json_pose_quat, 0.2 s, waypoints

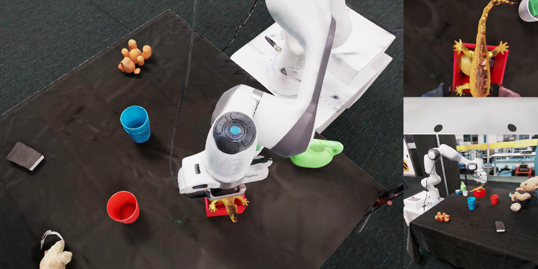R 558 186 148, 2 -2 -100, -86 51 -3, 56. Camera 739 318 851, -30 -33 -89, -74 67 0
{"arm": {"position": [0.558, 0.186, 0.148], "rotation": [0.006, -0.493, 0.870, -0.013], "gripper": 0.056}}

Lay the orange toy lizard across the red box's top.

{"arm": {"position": [0.544, 0.189, 0.191], "rotation": [-0.002, -0.499, 0.866, 0.000]}}
